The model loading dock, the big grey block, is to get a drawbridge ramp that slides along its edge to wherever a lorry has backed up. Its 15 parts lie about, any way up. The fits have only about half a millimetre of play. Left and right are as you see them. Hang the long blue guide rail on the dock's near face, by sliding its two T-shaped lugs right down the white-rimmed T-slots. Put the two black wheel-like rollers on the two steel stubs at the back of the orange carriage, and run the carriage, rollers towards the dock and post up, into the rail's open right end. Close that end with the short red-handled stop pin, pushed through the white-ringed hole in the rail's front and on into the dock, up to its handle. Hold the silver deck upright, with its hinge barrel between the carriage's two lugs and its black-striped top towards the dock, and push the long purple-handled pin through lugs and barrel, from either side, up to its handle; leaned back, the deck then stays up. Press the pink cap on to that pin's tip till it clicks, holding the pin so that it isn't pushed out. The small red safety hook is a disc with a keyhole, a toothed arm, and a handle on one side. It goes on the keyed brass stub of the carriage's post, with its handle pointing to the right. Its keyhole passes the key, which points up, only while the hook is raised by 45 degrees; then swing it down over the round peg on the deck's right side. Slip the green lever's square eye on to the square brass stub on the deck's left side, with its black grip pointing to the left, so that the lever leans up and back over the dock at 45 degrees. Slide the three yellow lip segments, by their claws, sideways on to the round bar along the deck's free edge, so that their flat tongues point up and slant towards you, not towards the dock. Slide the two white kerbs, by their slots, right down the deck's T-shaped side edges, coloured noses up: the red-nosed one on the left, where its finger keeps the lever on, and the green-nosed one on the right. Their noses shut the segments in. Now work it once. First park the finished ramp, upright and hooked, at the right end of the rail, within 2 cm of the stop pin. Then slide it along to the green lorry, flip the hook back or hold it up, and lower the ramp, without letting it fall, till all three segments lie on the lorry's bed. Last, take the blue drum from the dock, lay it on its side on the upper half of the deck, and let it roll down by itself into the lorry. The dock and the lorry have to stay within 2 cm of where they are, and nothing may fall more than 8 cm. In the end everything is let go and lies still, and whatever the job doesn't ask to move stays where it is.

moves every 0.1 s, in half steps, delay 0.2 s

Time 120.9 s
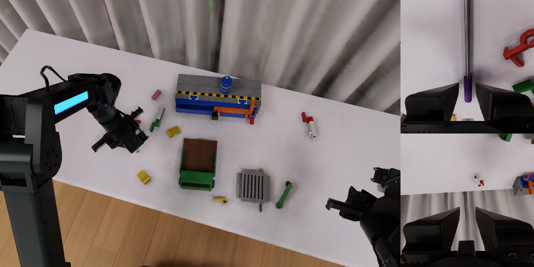C567 R586644280516570569404494528021 L450692322521596480570499571023

R492510503496506513540 L498486502
R483520505493510526540 L495470505
R471534507486518543540 L490456500506490501500
R463542509482524554530 L484448493513482504500
R455550510475532562518 L479440484525466505500
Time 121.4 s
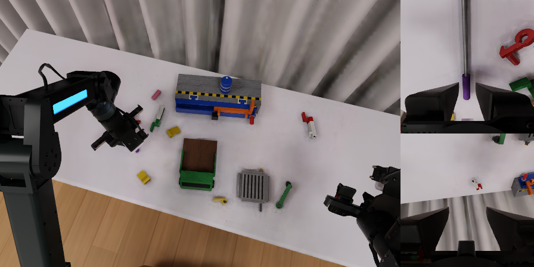C567 R584647281511574566406486532060 L450689322522596481570498571023

R451552511469538565506 L476436480534454506500
R451554511465542565500 L470426481542444505500
R451554509463544562500 L466420482547438501500
R453552509458546559500 L464416480548436495500
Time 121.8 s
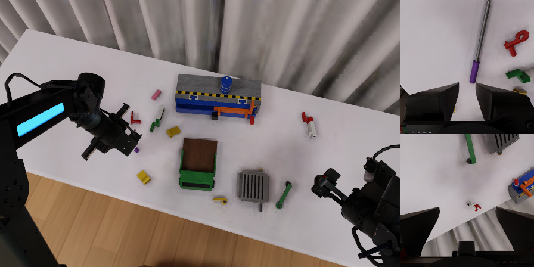C567 R576656284493585552425461553083 L447677318522598501554488583023

R452552507455548555500 L464414482549434491500
R452552507450548550500 L466416482548436487500
R452552505448548546500 L466414484550440485500
R454552504445550543500 L471422485545448481500
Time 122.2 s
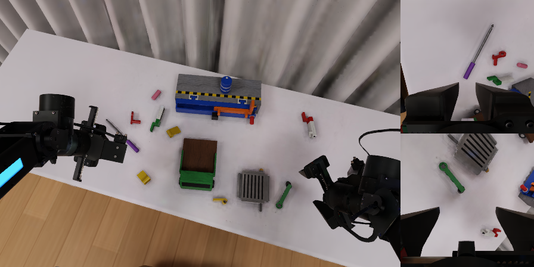C567 R567666286473590534459457581083 L441662311517592536519461590023

R456552502442550539500 L471430487541454480500
R459546499445546533500 L476442490534464484500
R463540499448540526500 L480450493528470487500
R466542494464526515500 L488468500519482492500
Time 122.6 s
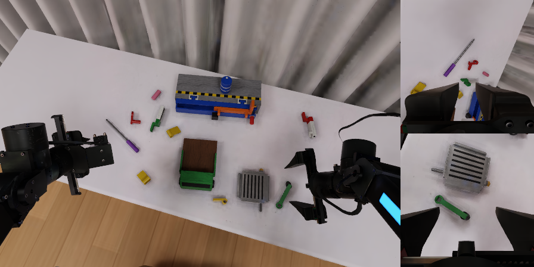C567 R559675289457589516494479598083 L436650307512578562488439578023

R470546491479514508500 L493484505509490496500
R482532491488506502500 L495490507506494499500
R495516493492502501500 L495490507506496499500
R501506492494502499500 L495490507506496501500
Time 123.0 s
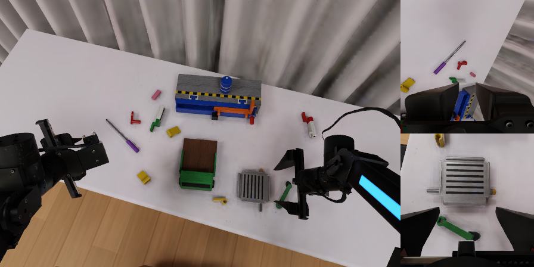C567 R553682290451587508510497599083 L435646306509572569478434572023

R502504489 L495490507506498501500
R502506489 L497494505
R502506487 L498496502
R502504489
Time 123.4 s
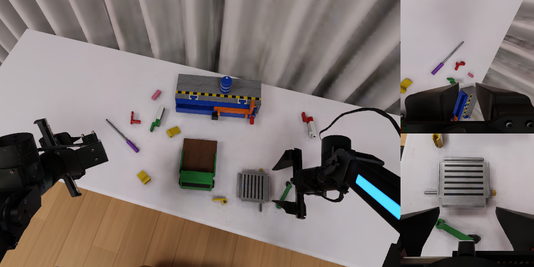C567 R552683291450586508511497599083 L434645306508571570477433570023

R501504492
R501502496
hold
hold
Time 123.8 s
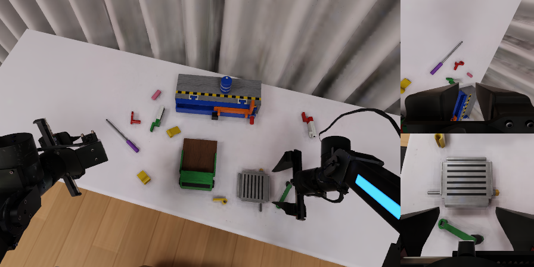C567 R552683289450587506511499599083 L434645307508570571477432570023

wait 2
R494510499500498502500
R490516500
R490516502
R489512504
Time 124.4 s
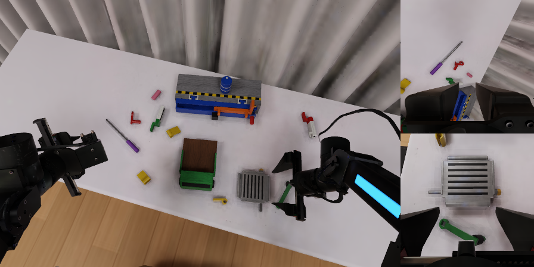C567 R552684289450587505511500599083 L434644307508570571477432570023

R489512504
R490510502
R492508501
R490508502
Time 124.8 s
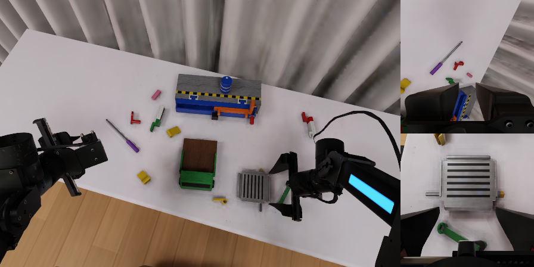C567 R551687289450587505510500599083 L434644307508570571477432570023

R490510502
R490510502
R494504503502500502460
R494500501502500502460
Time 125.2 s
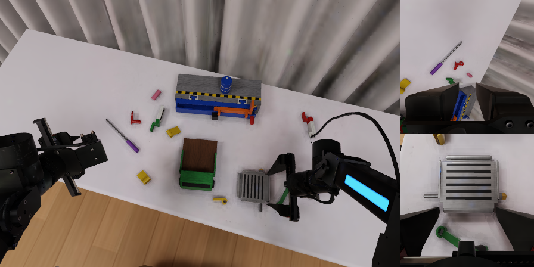C567 R550689289451587505510500599083 L434644307508570571477432570023

R496500501500500502460
R496500501500500502460
R496500501500500502460
R496498501
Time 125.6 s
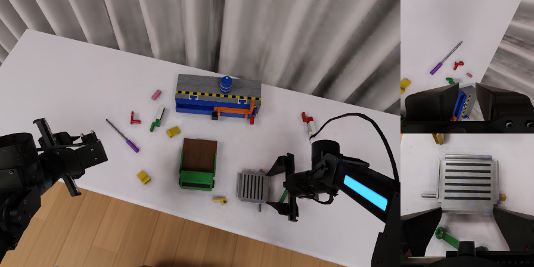C567 R550689289450587505510500599074 L434644307508570571477432570023

R496498501
R496500501
R496500501
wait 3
R498482500 L517502503495510497500
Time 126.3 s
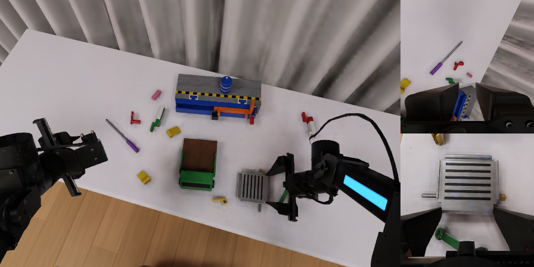C567 R549689289450586506511500599074 L434644307508570571477432570023

R498468500 L536504508489522494500
R494448503508492501490 L563506513484538489500
R489438508518486501490 L582508513481550485500
R476422515535472502490 L598510514478560480500
R466412516547462501490 L608510514475566474500
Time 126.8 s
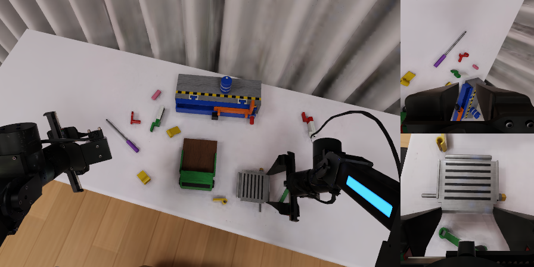C567 R548684289450586506508498600074 L440645309521574564485438577023

R459408520557452500490 L616510513476566470500
R456412524563448499490 L618510511477566466500
R454422527567446498490 L618510509479562461500
R454426529569446497490 L613508507478558459500
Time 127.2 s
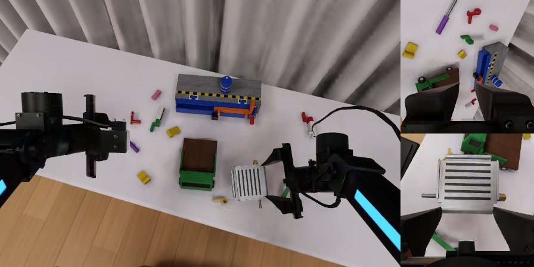C567 R542669291447583517485471595074 L459647314553576539507450586023

R454434529568448495490 L600508504481548463500
R457438530570448493490 L588508502484538468500
R457444530572448493490 L568514495490522479500
R455448531576450492490 L554520494494510489500
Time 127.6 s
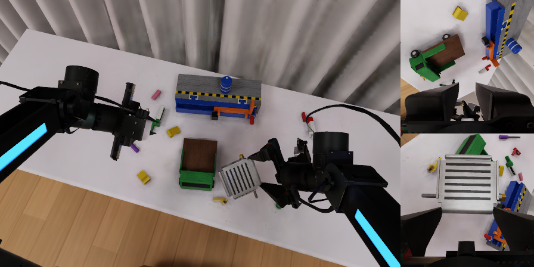C567 R534658295441575530458440568074 L478649318577564510525456586023

R453450531575450490490 L531514494495504495500
R453448533577452490490 L513510495495500497500
R456448535579452489490 L505504493493500497500
R455450533581454489490 L503504493
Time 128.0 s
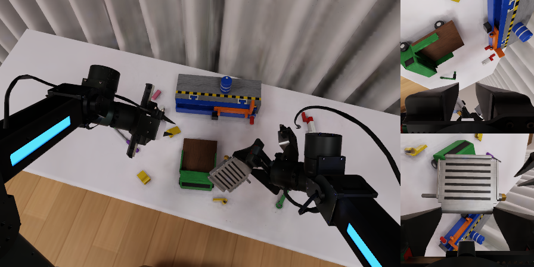C567 R526652298434565539440424525074 L486651318581559504529455585023

R455450531581454489490 L503502495
R455452531581456489490 L503502495
R454454529583458487490 L503500495
R454458529585458486490 L501500496
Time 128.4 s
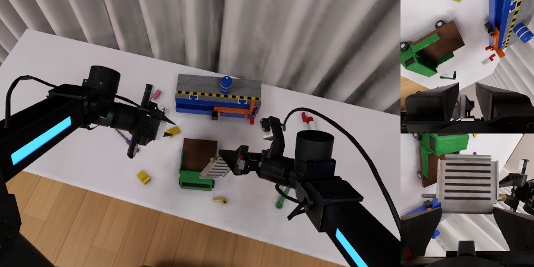C567 R518647302427551545435429474074 L487652318581559503529456585023

R454462527585460486490
R454466527585462488490
R454472527587464488490
R456478524588466490490
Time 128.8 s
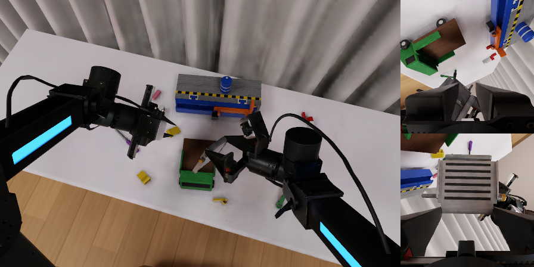C567 R510644306419537545442455432074 L487652317581558502528457586023

R456484524588468490490
R456488524590468490490
R462496523582474491490
R467502520576478494490
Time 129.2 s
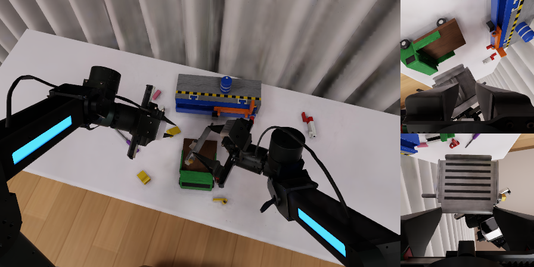C567 R502646309412523541457495410074 L487652317581558502528457586023

R474502515562482497490
R478502512554486496490
R487490508536492499490
R495484507522496500490
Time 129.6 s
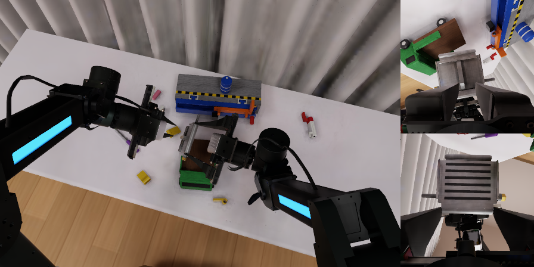C567 R496651312407512535470531410074 L487652317581558502528457586023

R501480506513500502490
R501484506510500500490
R501484506508500501490
R501484506508500501490
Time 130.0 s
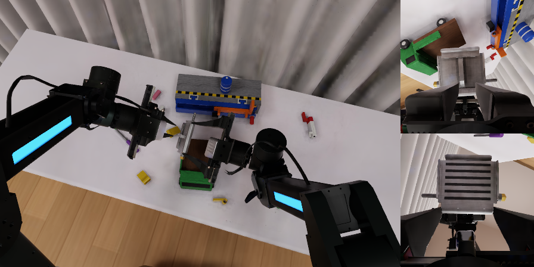C567 R494651312406510533473539412074 L487652317581558502528457586023

R501486504506500501490
R502490502506500501490
R502492502
R500496502
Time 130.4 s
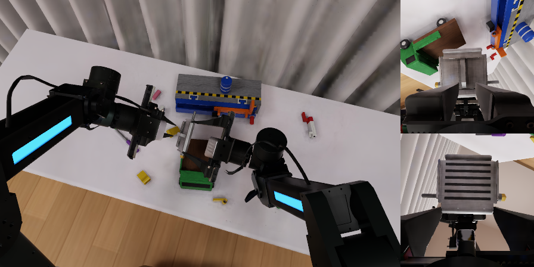C567 R494650313406509533473541413074 L487652317581558502528457586023

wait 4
L506506499
L512510498498498500500
L514514497
L512516498496498501500
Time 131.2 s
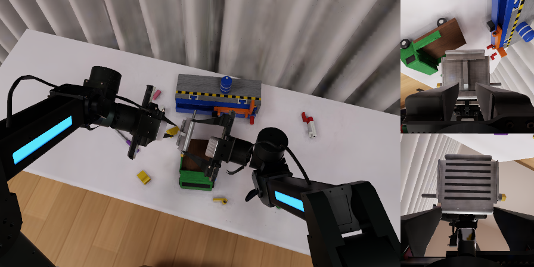C567 R495649313406508534473542413074 L487652317581558502528458586023

L512516500
L513514502
L511510502
L507510503
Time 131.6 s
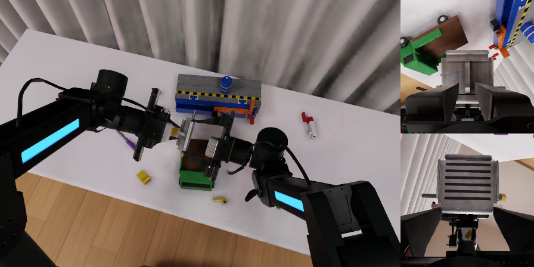C567 R494649313406508533473542413074 L490654316582558501528459587023

L506512501
L506512501
L507512503
L503510504500498502477
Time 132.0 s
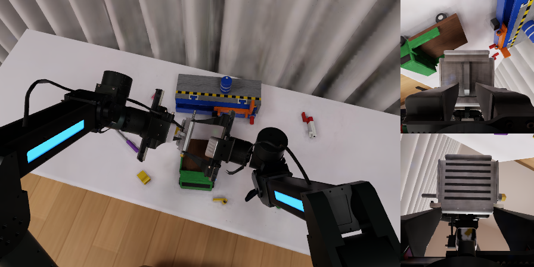C567 R494649313406508533473542413074 L492655316582558501528459587023

L498508502500498502477
L496506501500498502489
L496506503502498502493
L498504502502498502493
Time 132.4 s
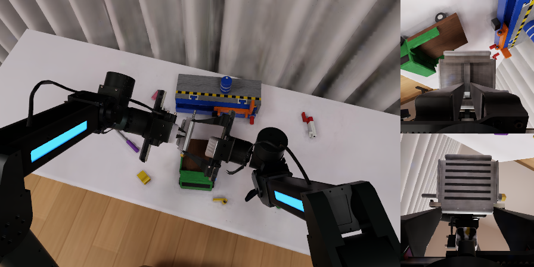C567 R495649313406508534473542413074 L493656316582557501528460587008

L496504503503498504493
L496504503
L496504503
L496504503
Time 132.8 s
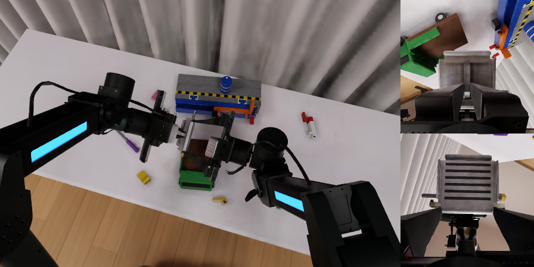C567 R494649313406508533473542413074 L493656316582557501527459587008

L496504503
L498502502
L498504502
L498504502
L498504502
L498504502
L498504502
L498504502
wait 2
R500500500500500500514
R500500500500500500510
R500498500500500500509
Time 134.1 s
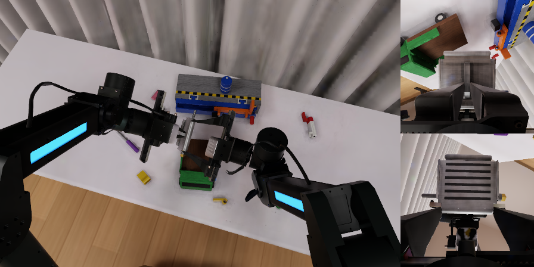C567 R495649313406508534473542413074 L493656316582558502527459587008

R502508500 L512482490495504487493
R502512498 L514476489495506485493
R502510500 L512478490495506487493
R502508500 L509484494498504490493
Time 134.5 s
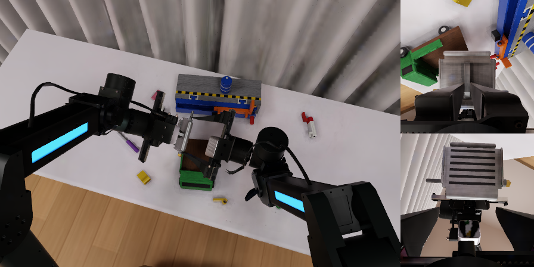C567 R494648313406507533473543414083 L491659317578563504528460587008

R511506496 L506490497499502494493
R521502492 L502494500
R523498492 L502496500
R519494492
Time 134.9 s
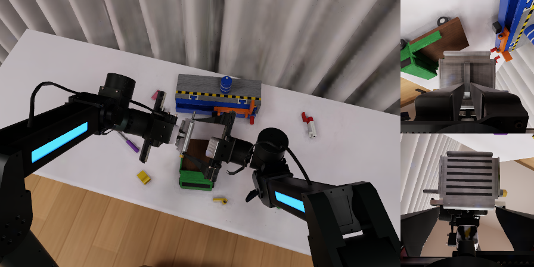C567 R495649313406508534472542413083 L492657316581559501528460587008

R515496493
R515496493
R515496491
R515496491
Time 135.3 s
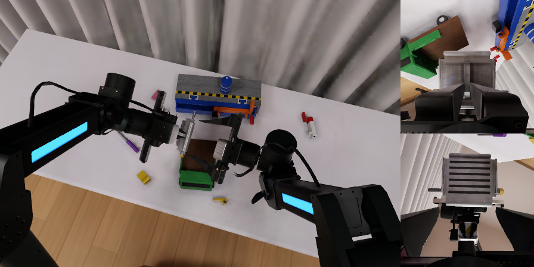C567 R499649312406509534472541413083 L493657316581559501528460587008

R511496494
R506496497
R502496498
R500496498
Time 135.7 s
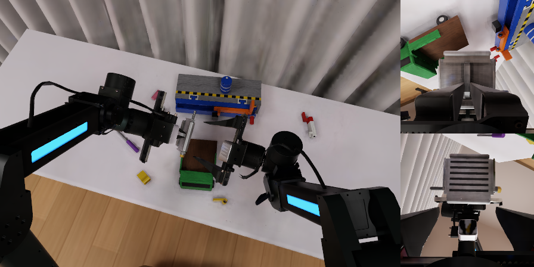C567 R501649311406508534472541413083 L493657316581559501528460587008

R500496498
hold
hold
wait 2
R513496494498500500460 L484500503492490501493
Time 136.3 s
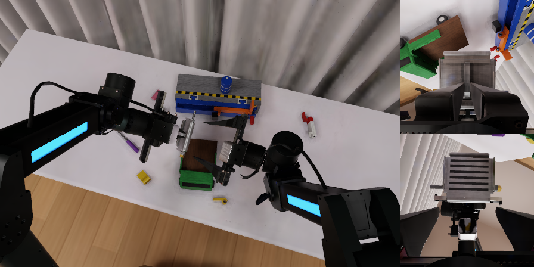C567 R501649311406508534472542413083 L493657316581559501528460587008

R528494489494502501460 L471500505483480505493
R523480492477506506460 L454502506469466508493
R509470496461508509470 L447506508461456511493
R500464500442512515482 L446510506455444510493
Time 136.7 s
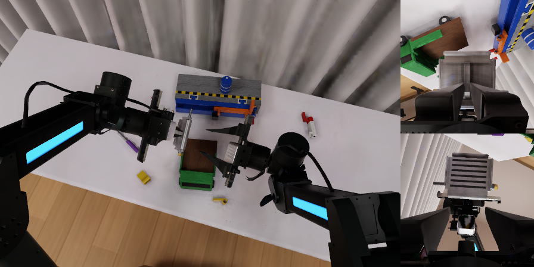C567 R505647309407508535471540413045 L490656317581559503522465591008

R498466500428516517493 L450510507451438509493
R498474500420520519500 L459508508452432505493
R498480500416522520500 L465506509456432502493
R498488502417524522500 L475504509457430498493
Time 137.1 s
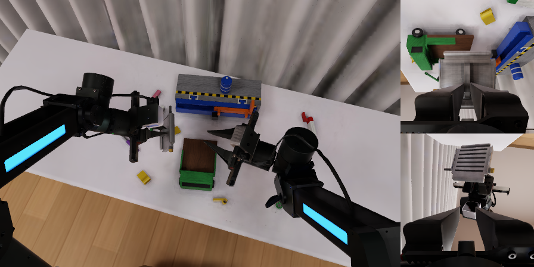C567 R505639309408512538463507407021 L481656318575565512490493599008

R501490504417526522500 L480504512458428495493
R501494504418528521500 L484504511462428491493
R498496502421528523500 L488502512465428486493
R498498502423530522500 L494500511466428482493
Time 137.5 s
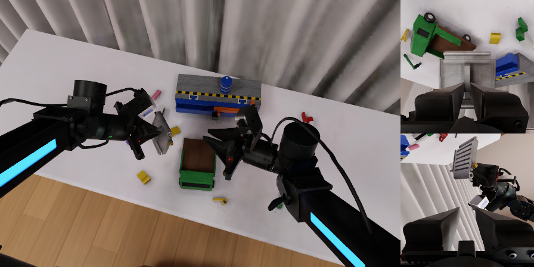C567 R505636309412522542452457423021 L477656318569568524451520585008

R498498502423532522500 L494498513468428480493
R501500504425534522500 L495498515471428475493
R501504504425536522500 L495498515473428473493
R501510504427538522500 L497496517474428470493
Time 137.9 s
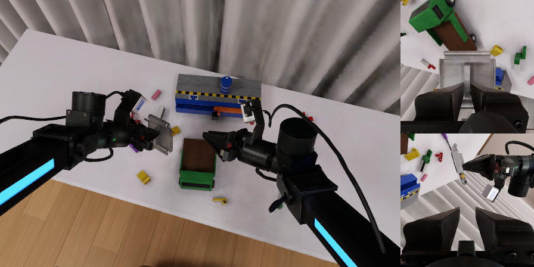C567 R505636309417532545450422462021 L476656317565568536426544550008

R499512504429540521500 L497492519476430468493
R499522504430542519500 L501490518477430464493
R501528504430542519500 L503490516478430459493
R501538504438540518500 L507490515479432455493
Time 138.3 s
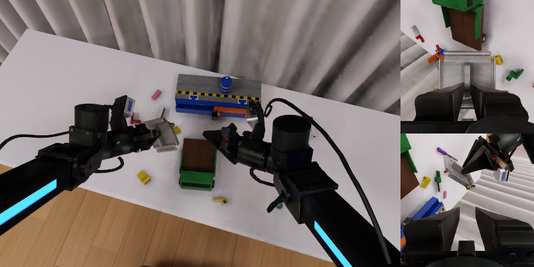C567 R505638308423543547458410513021 L477657317560564548424565507008

R499546506446538516500 L509488517481434455493
R484544515467526508500 L515484517483436450493
R472536525484514503500 L521484514484436448493
R478516522498506500500 L527484513486438446493
